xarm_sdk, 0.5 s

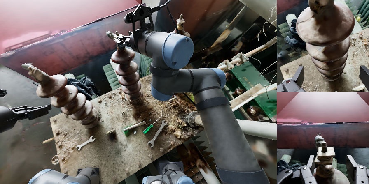R 659 -3 521, 74 49 -46, 53 -85 -4, 54. L 373 342 436, 51 -1 -86, 2 -100 2, 87. Camera 250 -44 857, 39 -3 -92, -3 -100 2
right.set_servo_cartesian([658.7, -3.0, 521.3, -175.3, -62.7, 28.0])
right.set_gripper_position(527)
left.set_servo_cartesian([372.6, 341.6, 435.9, 178.8, -30.7, 1.6])
left.set_gripper_position(845)

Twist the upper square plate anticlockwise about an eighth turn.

right.set_servo_cartesian([667.8, 5.0, 514.1, -175.6, -62.9, 29.2])
right.set_gripper_position(447)
left.set_servo_cartesian([381.0, 324.9, 457.6, 178.8, -30.7, 1.6])
